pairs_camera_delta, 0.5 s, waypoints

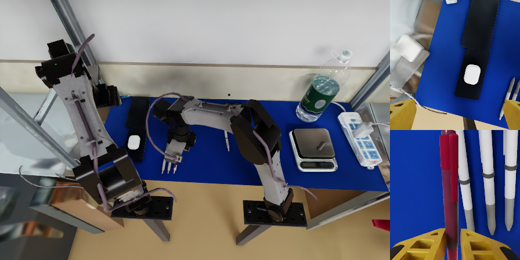R -50 65 875, -3 52 85, -96 -27 12, 11. L -297 -82 709, -8 16 98, 98 -18 11, 76. Camera 828, -1 -54 -84

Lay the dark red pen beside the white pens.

R: position x=+6 y=+25 z=+27 rotation rx=-1.7 ry=-2.0 rz=-8.2 grip=-6 | L: position x=+0 y=+0 z=+0 rotation rx=+0.1 ry=+0.0 rz=+0.0 grip=+1
